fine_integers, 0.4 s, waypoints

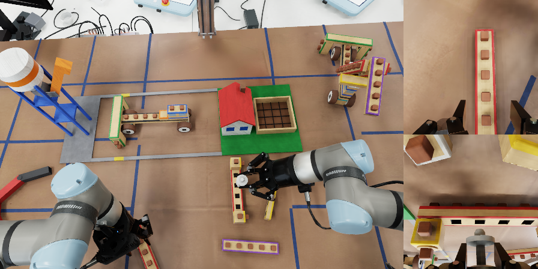R 377 -100 72, -1 76 -65, -100 -2 -2, 31. L 204 194 63, -37 -20 -91, -47 88 -1, 52. Camera 192 -19 828, 41 5 -91, 0 -100 -5
37703,-10027,7249,-17285,16745,7831,3144,20385,19407,6340,6538,-26372,1519,5191

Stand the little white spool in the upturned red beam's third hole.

37573,-9433,7249,-17072,16744,8013,31,20376,19412,6340,6545,-26373,1523,5188
